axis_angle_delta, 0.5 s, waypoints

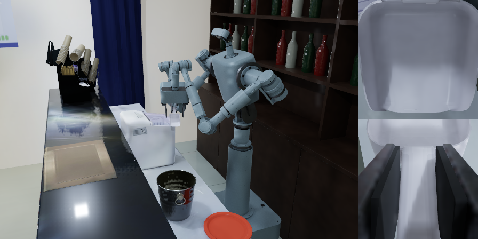R 391 -4 362, 17 61 -77, 97 -26 1, 17. L 405 47 353, -7 -28 -96, -97 26 0, 88. Camera 972 1676 953, -32 -88 -34, -94 34 0

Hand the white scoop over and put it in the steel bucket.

right position: 0.0 0.0 0.0; gripper: 0.0
left position: 0.0 -0.1 -1.2; rotation: 0.88 0.46 -0.09 0.2
